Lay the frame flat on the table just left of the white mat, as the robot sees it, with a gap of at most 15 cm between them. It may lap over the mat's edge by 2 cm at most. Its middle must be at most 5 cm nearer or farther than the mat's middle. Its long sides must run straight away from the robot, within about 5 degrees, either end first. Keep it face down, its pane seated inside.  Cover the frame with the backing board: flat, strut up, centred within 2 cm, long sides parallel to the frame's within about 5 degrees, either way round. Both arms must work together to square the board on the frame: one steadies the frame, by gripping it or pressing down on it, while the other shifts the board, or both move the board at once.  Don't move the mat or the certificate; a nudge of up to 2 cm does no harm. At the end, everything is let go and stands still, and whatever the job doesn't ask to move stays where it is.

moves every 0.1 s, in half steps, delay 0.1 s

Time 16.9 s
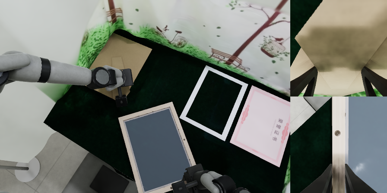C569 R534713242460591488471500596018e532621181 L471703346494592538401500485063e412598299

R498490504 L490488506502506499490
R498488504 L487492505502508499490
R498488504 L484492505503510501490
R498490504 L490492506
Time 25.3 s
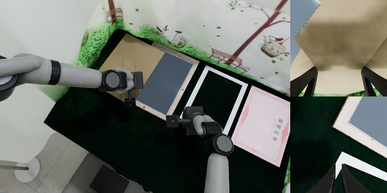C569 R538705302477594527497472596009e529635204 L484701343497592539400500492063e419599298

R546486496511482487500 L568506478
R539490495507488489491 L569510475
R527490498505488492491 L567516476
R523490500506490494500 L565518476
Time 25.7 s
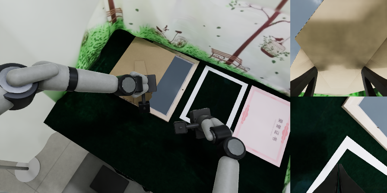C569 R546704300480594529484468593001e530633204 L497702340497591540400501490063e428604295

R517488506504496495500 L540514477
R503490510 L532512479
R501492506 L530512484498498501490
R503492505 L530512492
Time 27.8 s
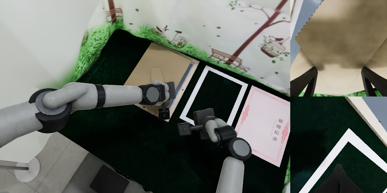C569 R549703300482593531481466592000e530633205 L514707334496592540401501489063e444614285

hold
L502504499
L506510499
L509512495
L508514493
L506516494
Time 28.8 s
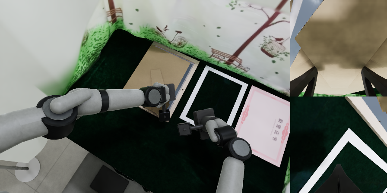C569 R549703300482593531481466592000e530633205 L514711335495592540401500489063e447617281

L504514495
L500500500500500500490
L500500500
hold
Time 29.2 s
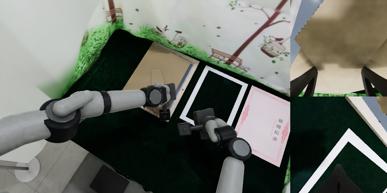C569 R549703300482593531481466592000e530633205 L515711335495591541401499489063e449617280

hold
hold
hold
L500500500500500500514
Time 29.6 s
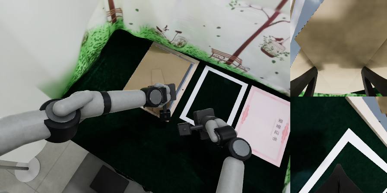C569 R549703300482593531481466592000e530633205 L515711335495591540401500489063e449617280

L502500499500500500514
L500500500500500500513
hold
hold
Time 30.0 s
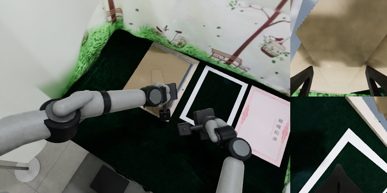C569 R549703300482593531481466592000e530633205 L514711335495591540401500488075e448617280

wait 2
L502492499
L500482500
L495474503501508497460
L481472516502512496460
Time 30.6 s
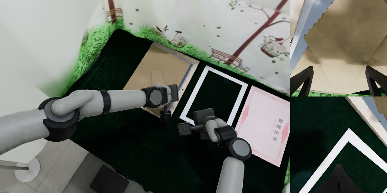C569 R549703300482593531481466592000e530633205 L516709332497592539400500493062e446615283

R494502510504492495500 L463482529503518494460
R489504521507484491500 L459488533505522492460
R476504538513476490500 L457494530503526494474
R474504546515470486500 L460496523500528493491
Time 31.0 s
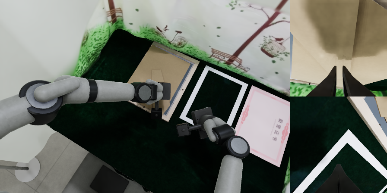C569 R547704302484593532470464588000e529634208 L510707336508591541401505510000e436610290

R474502550518468483500 L464496521500528493500
R472502551518468483500 L462496522503528494500
R471502550517468485500 L469506518503522494500
R470504548515470486500 L476518514501518495500
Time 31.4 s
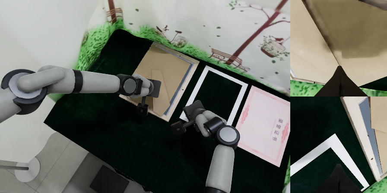C569 R543705310488591539449461576000e527637213 L504707339520590539404510526000e430608294

R471502550517470485500 L488522507501510497500
R471502550517468485500 L491524501
R471502545514470485500 L497514499
R472502542512472486500 L501504502
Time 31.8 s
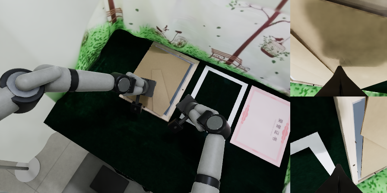C569 R539707319490588546429461559000e524639220 L501710341523590538406511532000e428609295

R478500529509482492500 L503500501
R479506524508484493500
R481508523508482493500
R484510524508484493500
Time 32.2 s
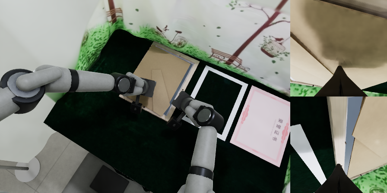C569 R536707324489586550419464546000e522639225 L501711341523590538406511532000e428609295

R483502522507488496500
R490504515505494497500
R495510508
R495514503
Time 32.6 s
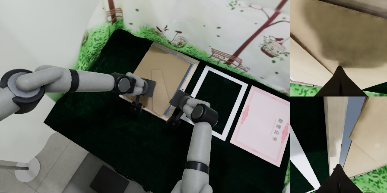C569 R534709327489585552415465539000e520638228 L501711341523590538406511532000e428609295

R492514502500496500500
R491514505
R491514505
R492504507
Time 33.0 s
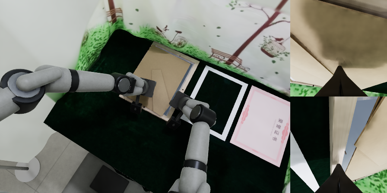C569 R534712327489585551415465539000e519639229 L501711341523590538406511532000e428609295

R494500506
R496500505
R496500505
R495500503
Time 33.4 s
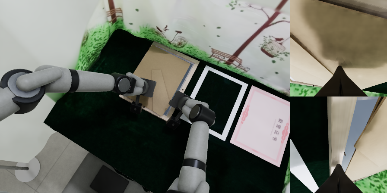C569 R534712327489585551415465539000e519639230 L501711341523590538406511532000e428609295

R495498503
R497498502
hold
hold
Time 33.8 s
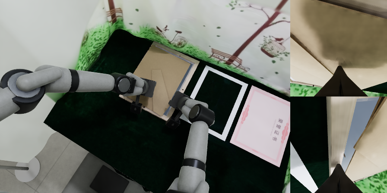C569 R534712327489585551414465538000e519639230 L501711341523590538406511532000e428609295

R499504498
R497512495
R494514494
R497510495
R496510493
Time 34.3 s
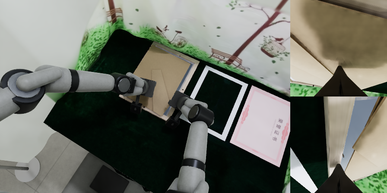C569 R533713328489585552414465538000e519639230 L501711341523590538406511532000e428609295

R496510493
R496512493
R497514490
R495516491
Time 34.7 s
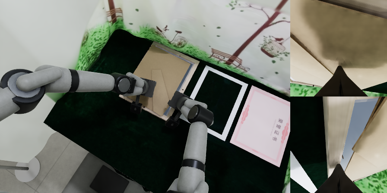C569 R533713328489584553414465538000e519639229 L501711341523590538406511532000e428609295

R495516491
R494516490e502496499
R494518490e502496499
R496518489
